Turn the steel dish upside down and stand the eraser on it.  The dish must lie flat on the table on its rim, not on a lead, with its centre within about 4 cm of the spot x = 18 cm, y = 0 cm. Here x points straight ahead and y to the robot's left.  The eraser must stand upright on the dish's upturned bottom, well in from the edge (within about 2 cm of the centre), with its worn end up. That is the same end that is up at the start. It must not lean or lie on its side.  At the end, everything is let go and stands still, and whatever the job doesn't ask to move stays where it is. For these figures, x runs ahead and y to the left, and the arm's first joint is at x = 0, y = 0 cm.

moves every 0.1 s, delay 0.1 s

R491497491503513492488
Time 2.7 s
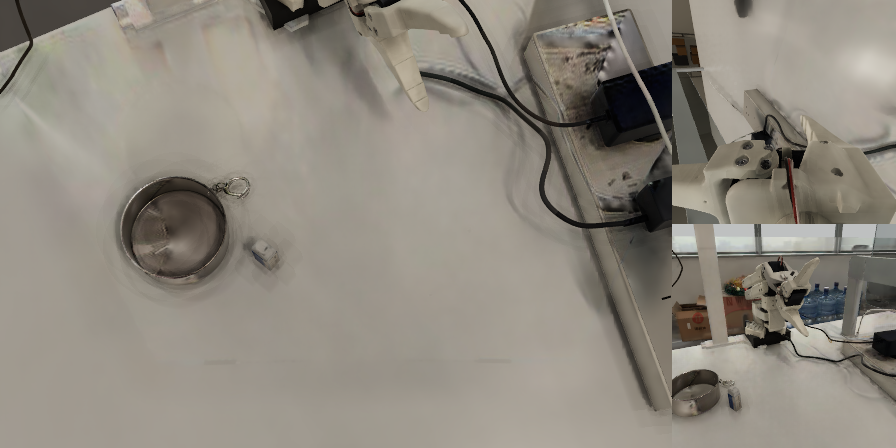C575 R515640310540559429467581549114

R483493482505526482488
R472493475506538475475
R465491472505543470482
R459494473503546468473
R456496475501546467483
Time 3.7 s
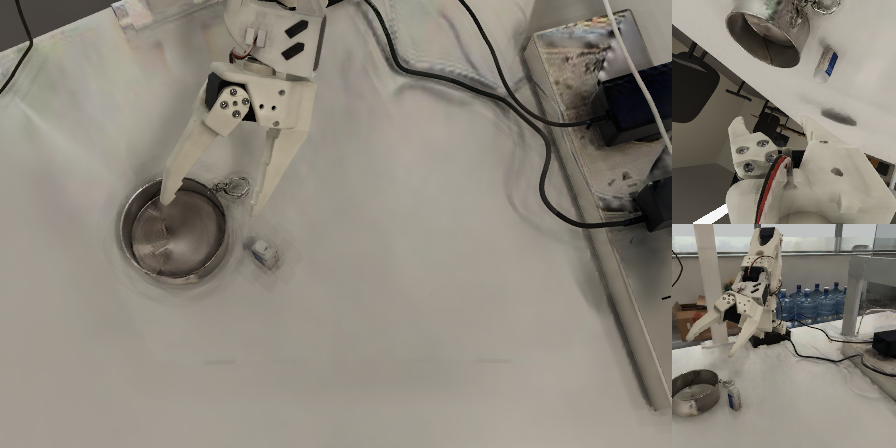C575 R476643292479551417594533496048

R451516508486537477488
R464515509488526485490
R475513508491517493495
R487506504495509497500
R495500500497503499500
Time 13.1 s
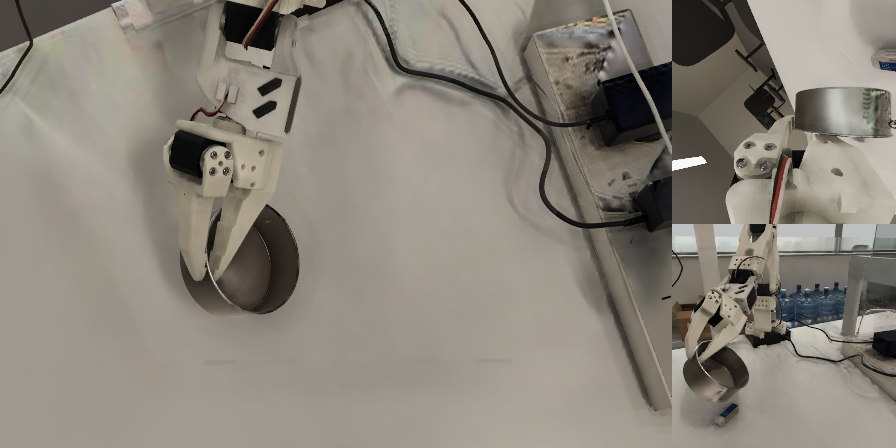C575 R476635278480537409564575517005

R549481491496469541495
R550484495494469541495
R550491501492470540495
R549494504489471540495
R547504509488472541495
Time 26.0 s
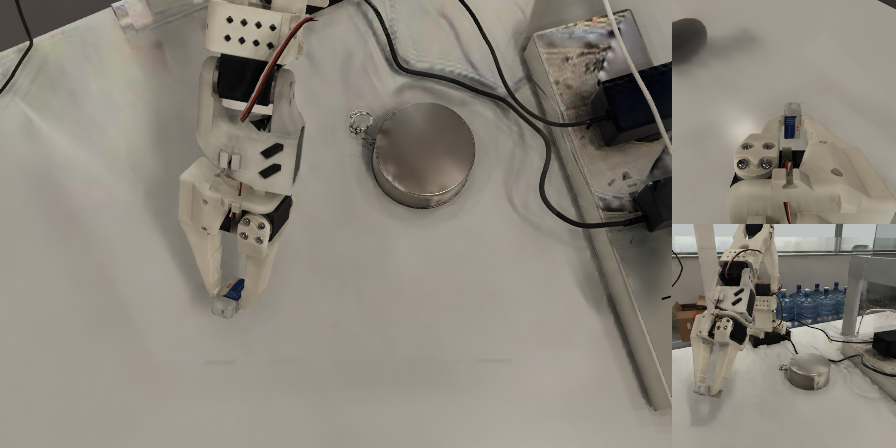C575 R482647277487571431406513530015

R511501496478492509490
R511504497480493508490
R510509498484493508490
R510510497483494508490
R511512497483494507490
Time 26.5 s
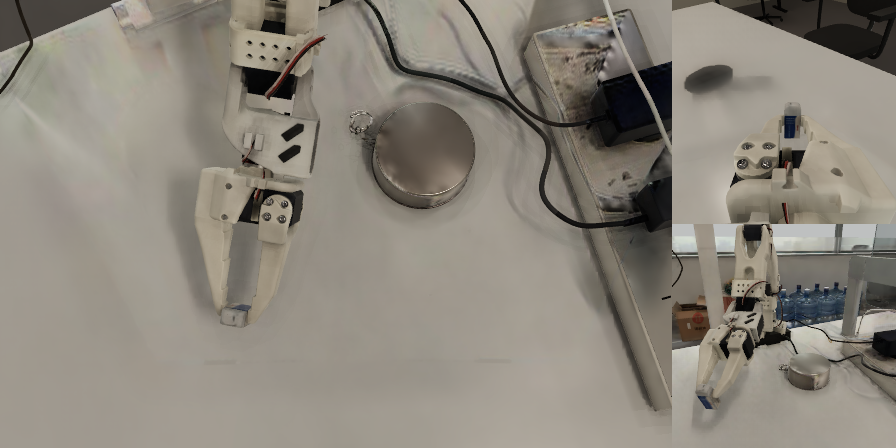C575 R483647274485534407402507518015

R511518498484495507490
R510520496484495507490
R509517496491496504490
R508513497496497502490
R507509497498497501490
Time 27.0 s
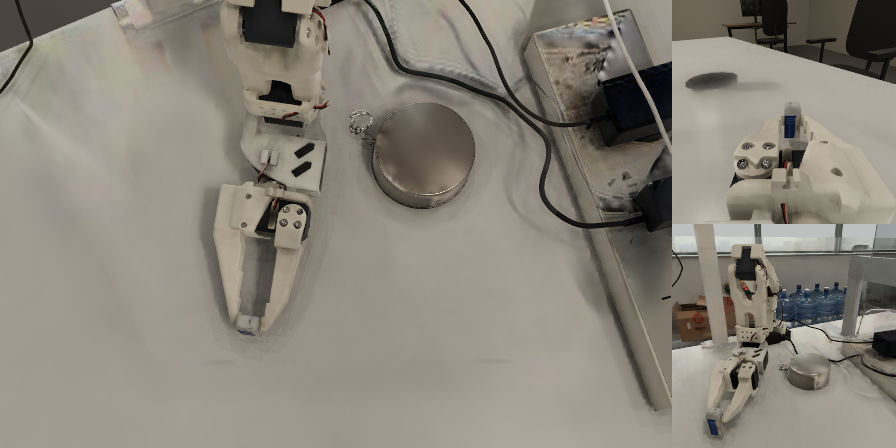C575 R484656274486513402401502515015

R507507498499497501490
R507502498499497501490
R508500498499497501490
R507500498499497501490
R507500498499497501490
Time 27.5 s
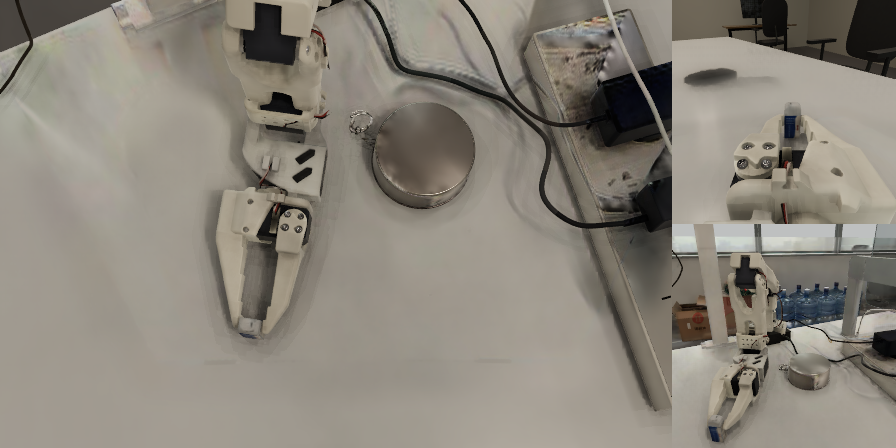C575 R484659274486512402401502515015

R507500498500497501490
R507499498499497501490
R505500498
R503500499
hold
hold
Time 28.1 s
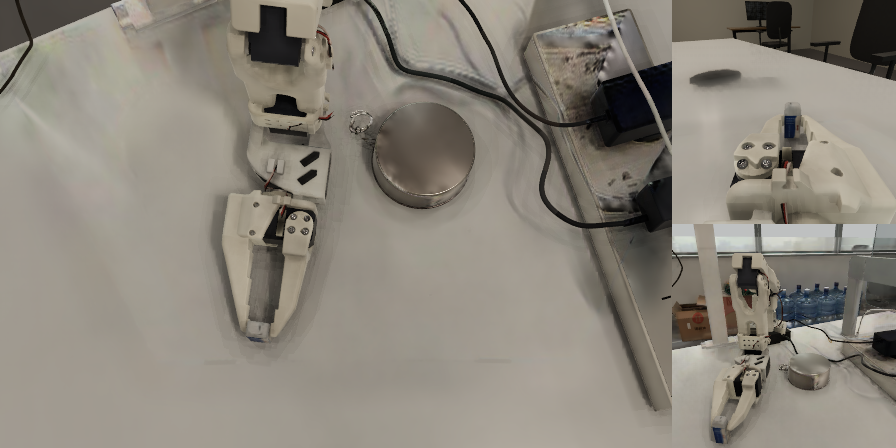C575 R486658274488511401401501512015

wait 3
R500501500501500500514
R500501500501500500510
R497500500500501500521
R493499501500503500513
R494495500506502499509
R495490500511502499500
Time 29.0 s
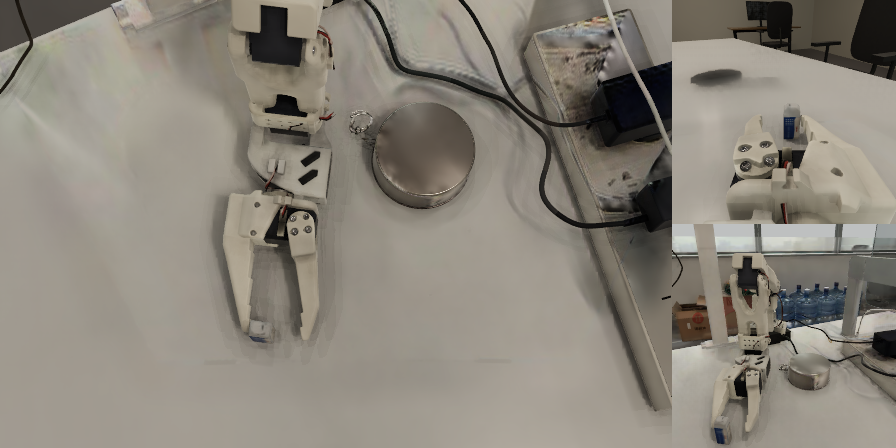C575 R486658273488512401401501512036

R496489501517502498500
R495493502522502497500
R495493501522502497500
R496494502522502497500
R496494501521502497500
